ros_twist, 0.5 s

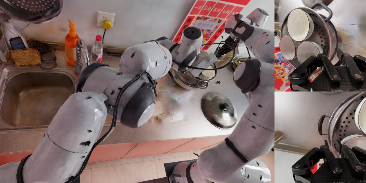R 654 -639 362, 2 1 -100, -25 97 1, 26. L 537 -376 366, 14 -48 -86, -51 71 -48, 34. Camera 2 203 1051, 47 -31 -83, -15 -95 27

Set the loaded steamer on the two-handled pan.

right_twist: {linear: {x: 0.006, y: -0.028, z: 0.088}, angular: {x: 0.00, y: 0.01, z: 0.00}}
right_gripper: {position: 0.060}
left_twist: {linear: {x: -0.029, y: 0.063, z: 0.074}, angular: {x: 0.00, y: 0.00, z: 0.00}}
left_gripper: {position: 0.060}
